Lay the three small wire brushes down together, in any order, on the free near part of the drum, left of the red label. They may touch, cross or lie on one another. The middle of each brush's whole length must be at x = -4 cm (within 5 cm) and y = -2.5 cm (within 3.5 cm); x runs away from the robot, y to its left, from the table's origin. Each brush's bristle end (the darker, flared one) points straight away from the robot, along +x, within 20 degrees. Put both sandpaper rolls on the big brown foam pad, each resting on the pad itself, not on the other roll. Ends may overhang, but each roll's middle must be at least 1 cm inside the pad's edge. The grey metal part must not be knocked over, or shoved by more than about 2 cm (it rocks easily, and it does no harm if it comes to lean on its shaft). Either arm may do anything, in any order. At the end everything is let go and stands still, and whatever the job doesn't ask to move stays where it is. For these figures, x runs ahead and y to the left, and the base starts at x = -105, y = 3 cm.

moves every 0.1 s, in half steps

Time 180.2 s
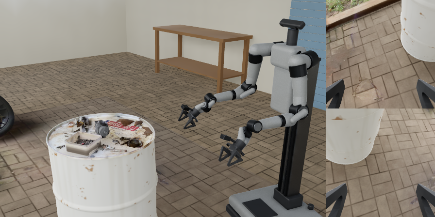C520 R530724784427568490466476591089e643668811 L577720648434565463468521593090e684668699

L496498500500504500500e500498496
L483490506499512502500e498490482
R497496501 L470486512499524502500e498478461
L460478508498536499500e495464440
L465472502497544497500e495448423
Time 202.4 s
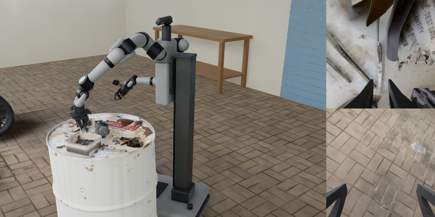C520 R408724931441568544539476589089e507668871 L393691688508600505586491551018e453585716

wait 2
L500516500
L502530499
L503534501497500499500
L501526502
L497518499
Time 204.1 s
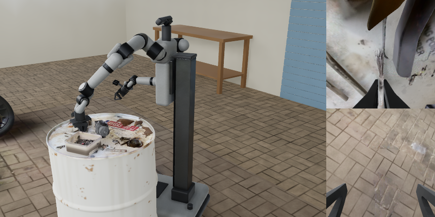C520 R408724930441568544539476589089e507668871 L393700686507600503586492551007e450590717

L503508507
L505508507
L506508504
L506506504
L506506504
L505506502
L506508504
L506506504
L503488503
L503468503
L501434497500492500494
L496402491499482503494
L500388480497468508494
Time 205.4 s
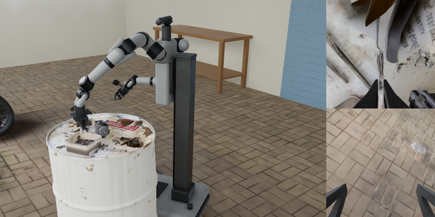C520 R408724931441568544539476589089e507668871 L394689687507600503582492556007e454584716

L511396484497462508494
L522412490496460506494
L520416491497462508494
L528426490497462508494
L536432487496460506494
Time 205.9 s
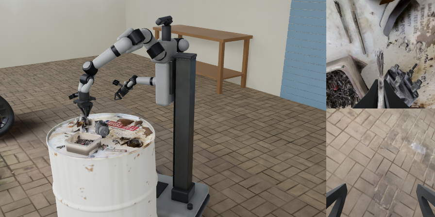C520 R408724931441568544539476589089e507668871 L400671686502600502560497580007e466572715

L548444490500460504494
L553450492500460504494
L565460494500460504494
L566466497500460504494
L568472501502460504494
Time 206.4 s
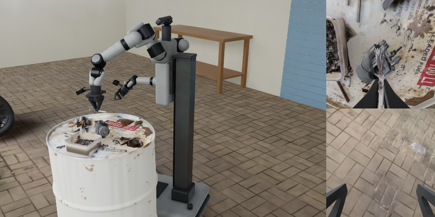C520 R408724931441568544539476589089e507668871 L416663685500600502529498596007e479565715

L566476502500460504494
L568484505500462504494
L570490506500462504494
L569506507500464504494
L564520507500466504494
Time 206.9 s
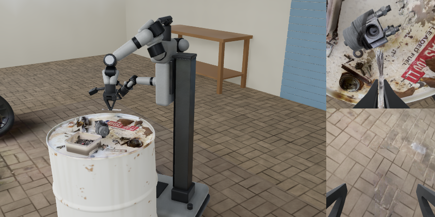C520 R408724931441568544539476589089e507668871 L432662687497600501500499600007e491562716

L547520508500474504494
L535528504500482504494
L529542502500484504494
L541556504501482502494
L522532501501488502494
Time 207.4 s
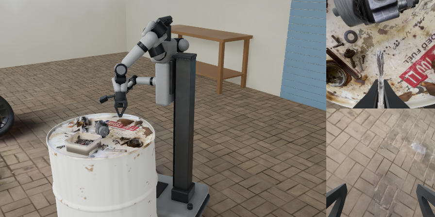C520 R408724931441568544539476589089e507668871 L444673688495600499482500598007e494562717

L516534497501492502494
L515548495499492503494
L533568501499490498494
L517540499
L505532498
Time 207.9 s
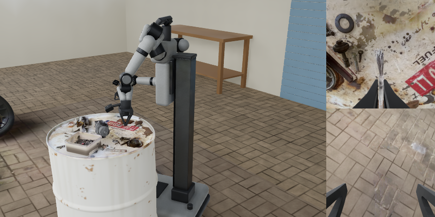C520 R408724931441568544539476589089e507668871 L450685688495600498475500597007e488565716

L504536494499496503494
L513542501
L508534499
L501524497
L504520498502496499494
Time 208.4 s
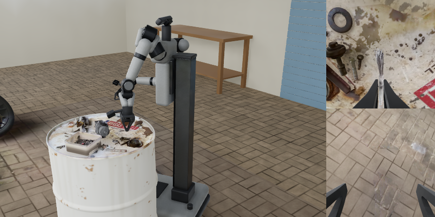C520 R408724931441568544539476589089e507668871 L452693687495600498474501596007e482568715

L502514499
L498514501
L498514501
L496514502
L496514502
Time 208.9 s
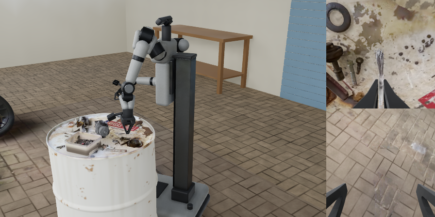C520 R408724931441568544539476589089e507668871 L453697687495600497473501596007e479570715

L496510502
L496504502503500501514
L496500502501500502507
L496500502501500502505
hold
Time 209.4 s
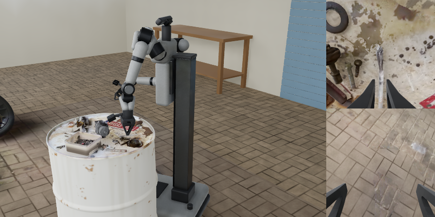C520 R408724931441568544539476589089e507668871 L453698687495600497473501596014e478570714

hold
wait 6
L497480499
L497462499
L483434496499504503506
L476418491497508503506
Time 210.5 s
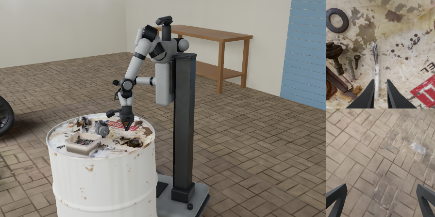C520 R408724931441568544539476589089e507668871 L451692688496600499474500597015e482568715

L454410490496514506500
L443412490496520506500
L430424494498524505500
L421436493498526505500
L425458493497524503500
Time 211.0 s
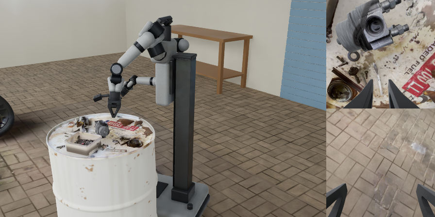C520 R408724931441568544539476589089e507668871 L435672687490599499491500600019e491563716

L429474492497520503500
L437484495498518501500
L435492491498518501500
L433504492498520501500
L436510493498520501500
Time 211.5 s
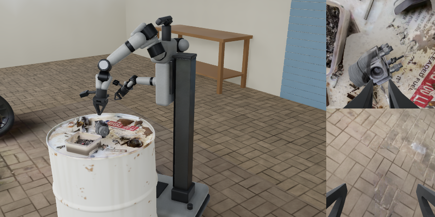C520 R408724931441568544539476589089e507668871 L415668685486599501510500600019e480566715

L432514495501520502500
L433522492501522502500
L438526492499520503500
L439532494499520503500
L438536492501520502500
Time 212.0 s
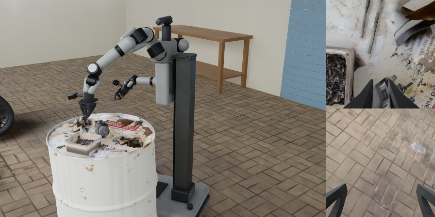C520 R408724931441568544539476589089e507668871 L398673684483598505527500596019e467572715

L442540492500520500500
L445546494500518500500
L447548493500518500500
L454546494500516500500
L474532496499512498500
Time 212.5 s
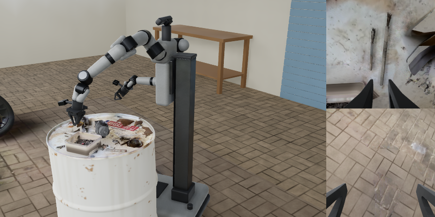C520 R408724930441568544539476589089e507668871 L384683682482598509541499591019e454582717

L483528496499508498500
L482526493498506501500
L481528491
L486526497499506498500
L488520497
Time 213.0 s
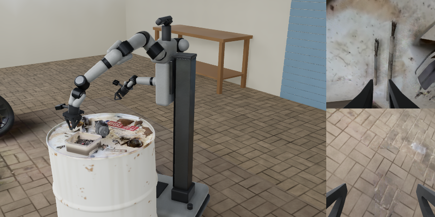C520 R408724930441568544539476589089e507668871 L380688682482598510545499589019e449589719

L491514495
L493514494500504500500
L493514494
L493514494
L494512496
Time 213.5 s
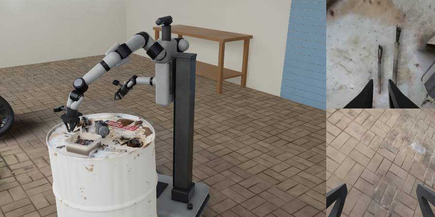C520 R408724930441568544539476589089e507668871 L377691681482598510546499589019e446592720

L497508497
L500504496
L501500493
L501500493
L502500495
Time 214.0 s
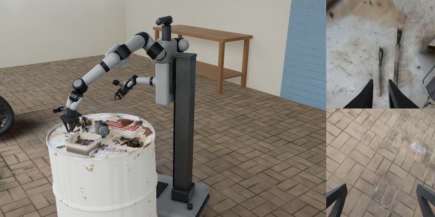C520 R408724930441568544539476589089e507668871 L377692681482598510546499589019e445594720

L503500497
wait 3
L501514497498504501500
L501526497
L505530498
L503524501
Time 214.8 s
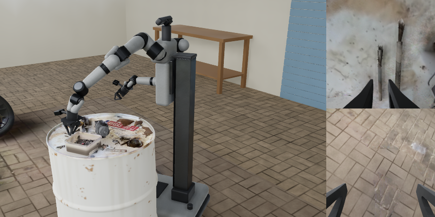C520 R408724930441568544539476589089e507668871 L378696681483598510548499587019e445596720

L497518499498502501500
L497514497
L497512499
L497514499
L497514499
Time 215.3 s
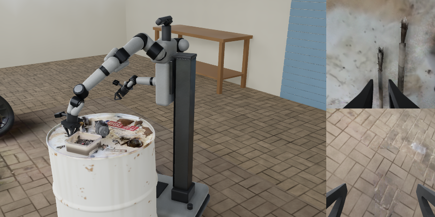C520 R408724930441568544539476589089e507668871 L378699681483598510549500587019e444598721

L500512500
L497506499500500500481
L497504499501500502481
L501504502500500500493
L502504504500500500495
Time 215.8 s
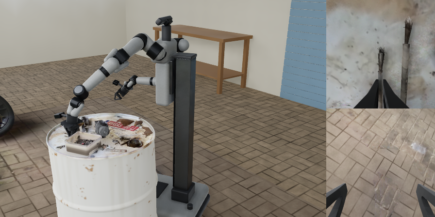C520 R408724930441568544539476589089e507668871 L377700680482598509550501587006e444599721

L501502502500500500495
L501502502500500500495
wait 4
L500484500
L500464500
L508430503500492500495
L509396505501484502495
L527382506498474505495
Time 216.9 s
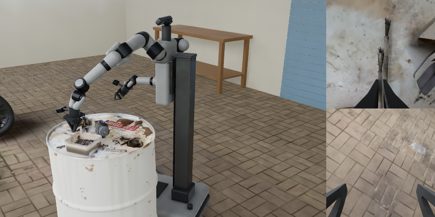C520 R408724931441568544539476589089e507668871 L381689684485598509545498589006e449589719

L547386517499470507495
L560418522500474504495
L556440517500476504495
L552452519500478504495
L533466512500486504495
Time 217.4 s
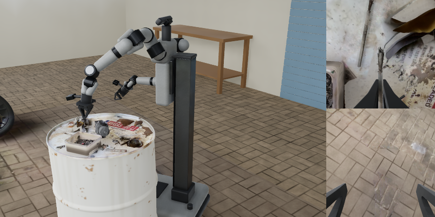C520 R408724931441568544539476589089e507668871 L396675691482598506526499596006e466573715

L534472509500488504495
L549476513500484504495
L565476520501482502495
L540476507500486504495
L539480505500488504495
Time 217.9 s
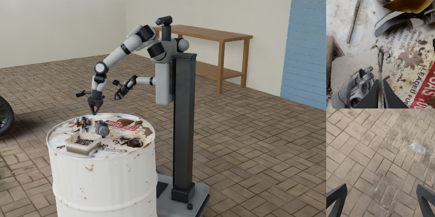C520 R408724931441568544539476589089e507668871 L409672695481598504516499599006e478567715

L554486509500486504495
L567486514500482504495
L538484503498486505495
L535488500500488504495
L551494502500486504495
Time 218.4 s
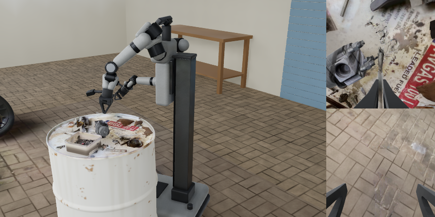C520 R408724931441568544539476589089e507668871 L423672698481598501505500600006e489564715

L570500506502482504495
L544494496500486504495
L534500492498486505495
L544512492498484505495
L566524497501482502495
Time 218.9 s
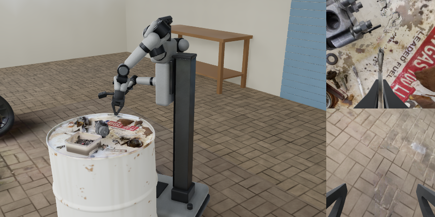C520 R408724931441568544539476589089e507668871 L438675699480598499493500600006e498562717

L539510489499486503495
L525522487500488504495
L526540484500486504495
L548556479499482498495
L522532481497488499495
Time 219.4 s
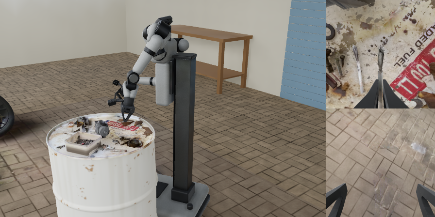C520 R408724931441568544539476589089e507668871 L449683697480598497481499598006e499563718

L508530483498492501495
L503538481499492503495
L512542484499492498495
L503532488
L497524488499496503495
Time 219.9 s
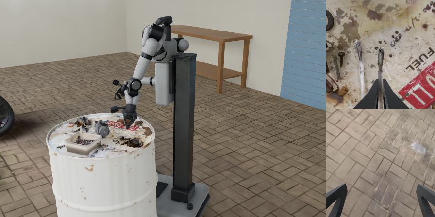C520 R408724931441568544539476589089e507668871 L452693694481598495475500597006e490566716

L501520488
L502516490500496500495e465504500
L495514493e465504500
L495514498
L495514502
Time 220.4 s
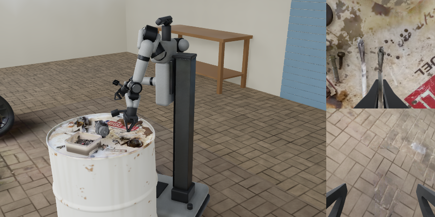C520 R408724931441568544539476589089e507668871 L453697693482598494473501596006e483568715

L495514498
L491510495
L492504497501500502514
L493500494501500502508
L493498494501500502506
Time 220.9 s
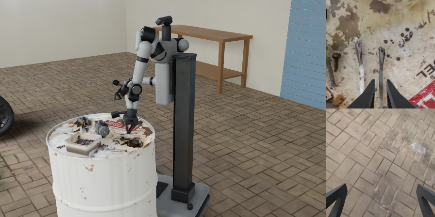C520 R408724931441568544539476589089e507668871 L453699693482598494473501596014e481569715

L493498494
L494498496
L494498496
L495498498
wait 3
L498480501
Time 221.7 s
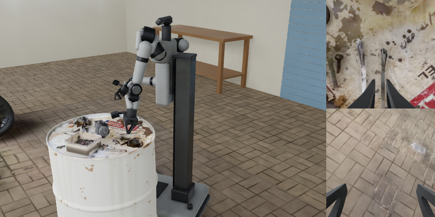C520 R408724931441568544539476589089e507668871 L453698693482598495473500596014e482569715

L498462501
L472450516498504501506
L452450534497510499506
L435462541497516499500
L438476538497518497500
